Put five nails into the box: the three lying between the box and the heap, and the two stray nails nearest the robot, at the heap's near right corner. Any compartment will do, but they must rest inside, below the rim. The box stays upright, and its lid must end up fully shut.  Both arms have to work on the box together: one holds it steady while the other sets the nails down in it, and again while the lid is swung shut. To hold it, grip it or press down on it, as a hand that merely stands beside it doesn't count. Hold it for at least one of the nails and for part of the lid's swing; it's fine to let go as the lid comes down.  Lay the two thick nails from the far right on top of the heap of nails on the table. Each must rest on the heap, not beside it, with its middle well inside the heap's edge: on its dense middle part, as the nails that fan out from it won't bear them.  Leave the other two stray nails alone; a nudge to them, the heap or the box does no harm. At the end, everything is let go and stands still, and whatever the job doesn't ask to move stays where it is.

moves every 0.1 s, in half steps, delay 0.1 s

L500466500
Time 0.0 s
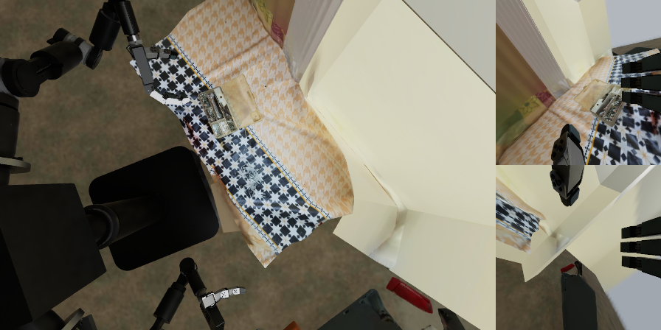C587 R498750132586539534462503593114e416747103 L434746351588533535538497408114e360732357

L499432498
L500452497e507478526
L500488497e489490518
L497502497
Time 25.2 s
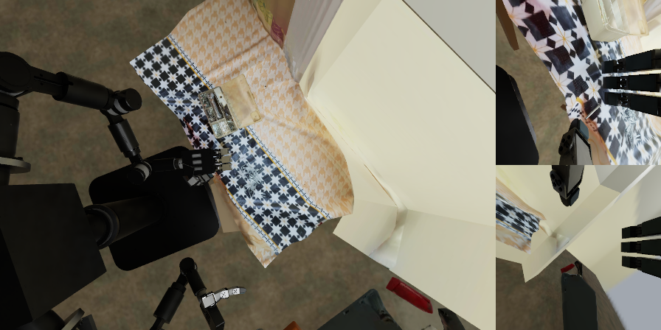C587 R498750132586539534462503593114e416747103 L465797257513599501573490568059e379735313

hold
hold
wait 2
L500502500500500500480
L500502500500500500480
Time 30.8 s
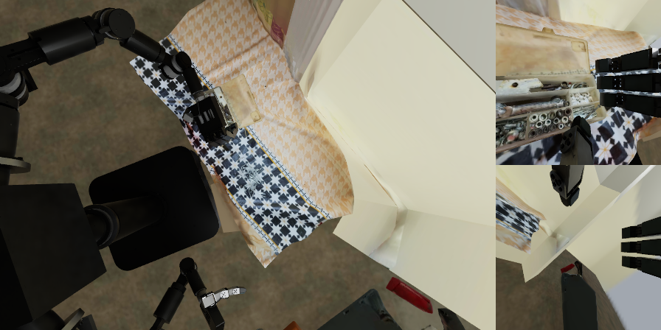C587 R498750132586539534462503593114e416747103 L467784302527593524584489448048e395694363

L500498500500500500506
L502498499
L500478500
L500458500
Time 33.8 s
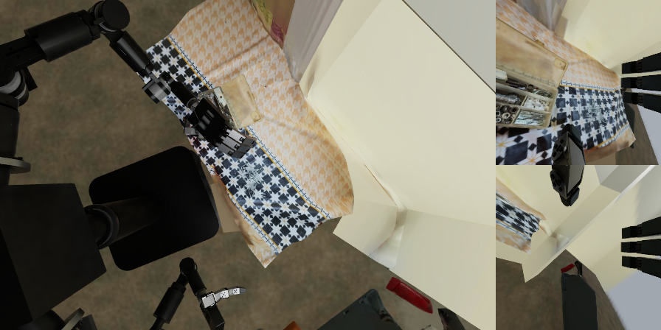C587 R498750132586539534462503593114e416747103 L477761287535594504593466489114e392693366

L495520497488472513500e495518494
L487528498492474515500e493516495
L480530496496478517500e495514497
L478530496496484517500e495512497
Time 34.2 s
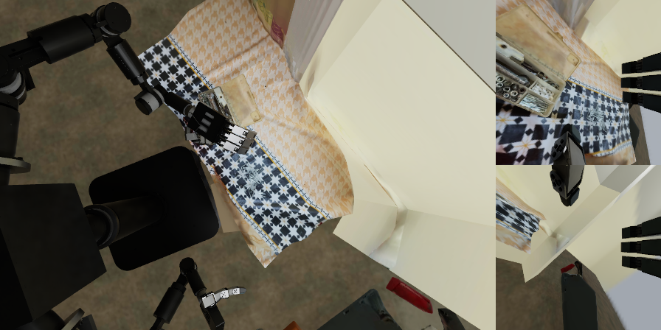C587 R498750132586539534462503593114e416747103 L476765286526597504596474511114e391697365

L478526496496488514500e496510495
L482522497499490511500e497508497
L489512496500494506500e499506498
L496504498e499502498
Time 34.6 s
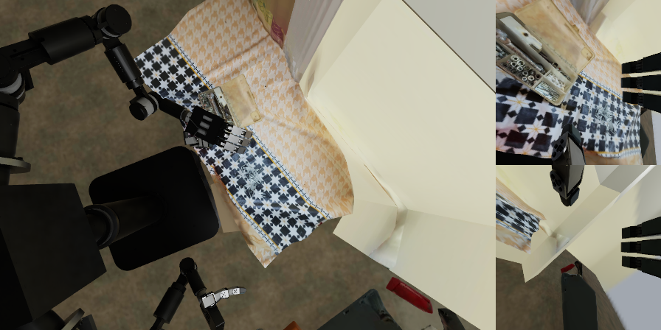C587 R498750132586539534462503593114e416747103 L472770285516599505597483519114e390699364

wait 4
L503500500e502500499
L511502504501494502500e503502495
L521502508503488503500e506504492
L531504510502484506500e509506486
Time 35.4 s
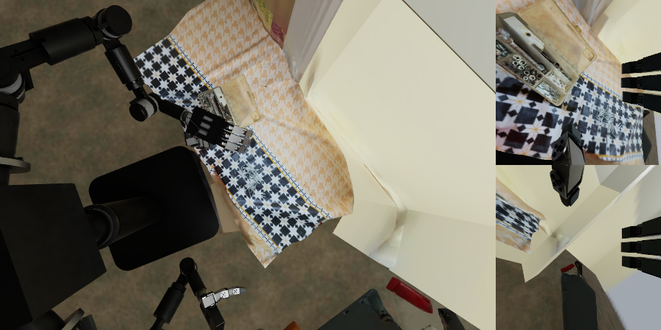C587 R498750132586539534462503593114e416747103 L474771286515599507596484524114e391700363

L533508511504480507500e511510482
L531510510504476510500e513510478
L526514509502476514500e514510477
L520518501502478517500e514512474
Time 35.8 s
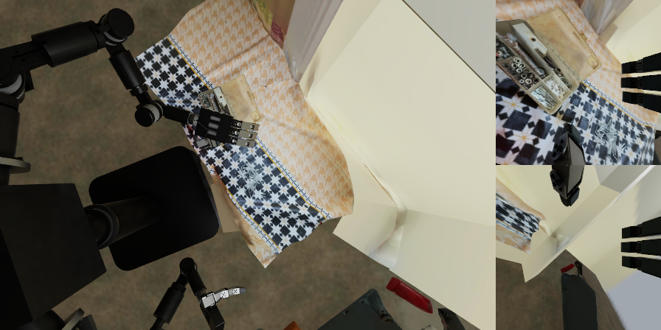C587 R498750132586539534462503593114e416747103 L481773289506599512591490539114e393702359

L512520492503480521500e516512473
L501522483503482524500e516510470
L490522474501486526500e516510470
L483518462500492527500e515510471
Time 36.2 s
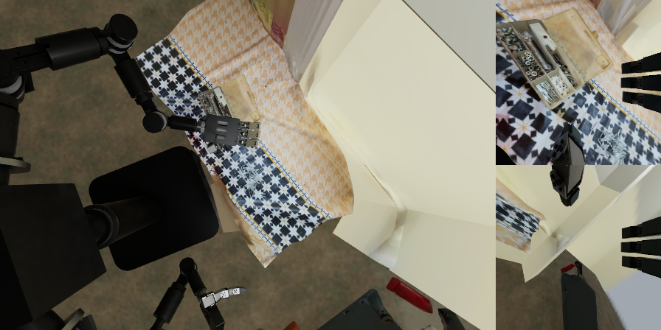C587 R498750132586539534462503593114e416747103 L482777287490598515587501550114e396704354

L476514455497496527500e513508472
L472510450497498527500e512508474
L472506450497502524500e512508474
L472502450494504521500e508504479
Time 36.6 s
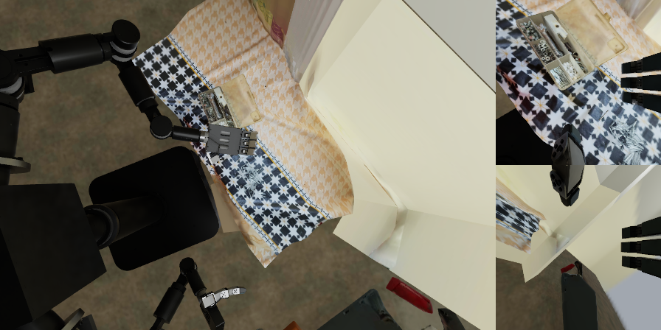C587 R498750132586539534462503593114e416747103 L477780278470594515584518552114e399706348

L477498459496504517500e508504482
L482496468496502511500e507502486
L488498481498502507500e503502492
L496500493e500500497
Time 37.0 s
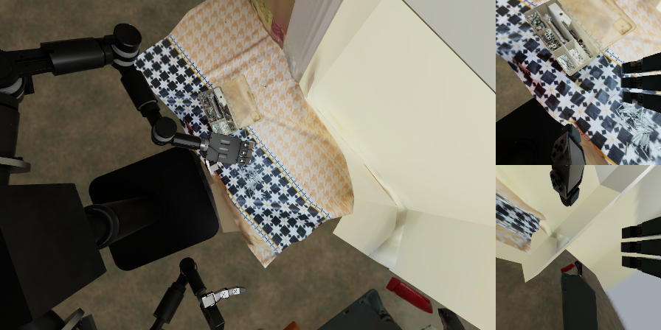C587 R498750132586539534462503593114e416747103 L472780270461591514583528549114e401707344

hold
hold
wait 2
L495506510500510500500
L492514518500520500500
